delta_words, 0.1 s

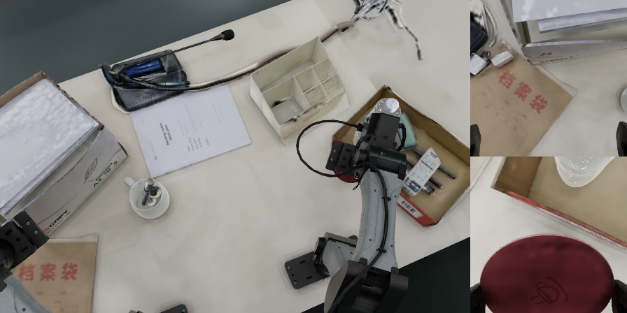R 284 951 301, 4 95 30, 95 5 -31, 91. L -417 775 90, -27 90 33, 76 -1 65, 95. Camera 1082, 0 95 32, 100 0 0

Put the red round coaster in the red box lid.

R right 35 up 12 near 8 tipaway 2 cw 5 tipleft 1 close 4 L right 0 tipaway 0 open 1
